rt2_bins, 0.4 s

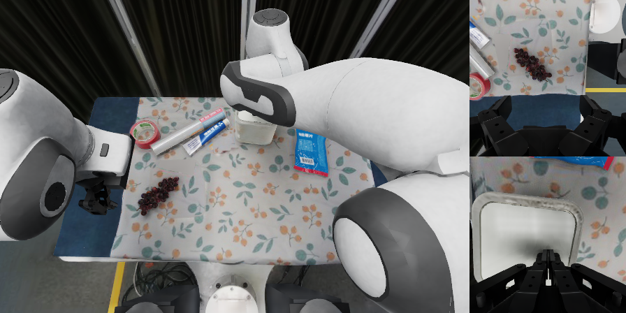R 615 -86 167, -1 1 -100, -100 2 1, 1. L 332 244 316, 1 2 -100, -100 5 -1, 85. Camera 164 -11 843, 40 -1 -92, -2 -100 0

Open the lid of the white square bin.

0 129 130 136 129 128 128 255 128 128 128 128 128 128 0
